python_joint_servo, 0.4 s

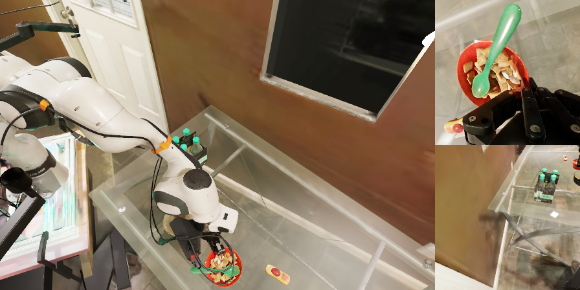R joints -29 43 -13 -98 -1 153 -46, 532 -489 51, 4 -27 -96, -18 95 -27, 4. Camera 448 -731 949, 21 58 -79, 94 -33 1
arm.servo_j([-0.501, 0.748, -0.232, -1.714, -0.018, 2.668, -0.807])
arm.gripper.move(0.004)

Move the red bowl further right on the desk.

arm.servo_j([-0.483, 0.791, -0.248, -1.672, -0.029, 2.689, -0.780])
arm.gripper.move(0.000)
